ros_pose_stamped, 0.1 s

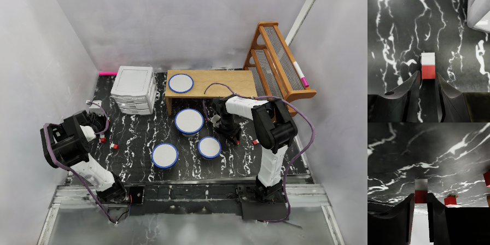R 249 -228 28, -17 -21 -96, 77 -63 0, 17. L 368 445 21, 81 1 -59, 2 -100 0, 18. Camera -122 11 846, 51 2 -86, 0 -100 -2
right_pose: {position: {x: 0.2491, y: -0.2280, z: 0.0279}, orientation: {x: 0.895, y: 0.424, z: -0.123, w: 0.059}}
right_gripper: {position: 0.0174}
left_pose: {position: {x: 0.3682, y: 0.4450, z: 0.0211}, orientation: {x: -0.892, y: -0.006, z: -0.453, w: 0.004}}
left_gripper: {position: 0.0177}

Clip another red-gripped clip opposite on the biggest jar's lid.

right_pose: {position: {x: 0.2491, y: -0.2282, z: 0.0280}, orientation: {x: 0.895, y: 0.425, z: -0.123, w: 0.059}}
right_gripper: {position: 0.0000}
left_pose: {position: {x: 0.3658, y: 0.4431, z: 0.0274}, orientation: {x: -0.893, y: -0.008, z: -0.449, w: 0.001}}
left_gripper: {position: 0.0000}
